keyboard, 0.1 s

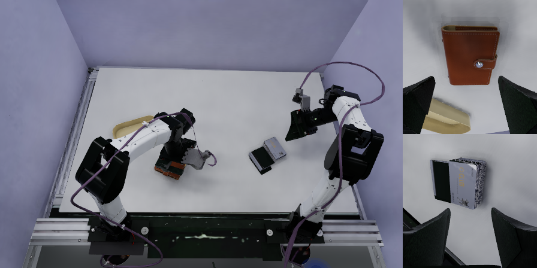R 382 858 507, -59 79 16, 75 46 47, 54. L -82 896 413, 14 99 -7, -37 -2 -93, 86. Camera 957, 3 86 51, 100 -4 0

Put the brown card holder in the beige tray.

R> r2 l1 L> r1
